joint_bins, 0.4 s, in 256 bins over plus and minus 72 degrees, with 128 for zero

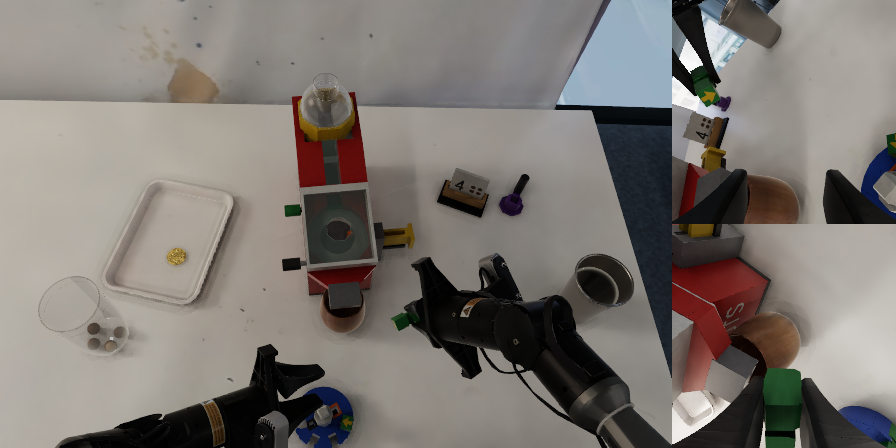R joints 19 70 -45 21 40 67, 252 -139 164, 37 38 -85, -73 -45 -52, 17. L joints -61 75 -14 8 -35 51, 153 8 138, 41 -82 -40, -64 5 -76, 41. Camera -5 -18 854, 50 0 -86, 2 -100 1

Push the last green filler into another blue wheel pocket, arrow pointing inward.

141 122 127 128 121 110 0 144 128 120 163 126 151 108
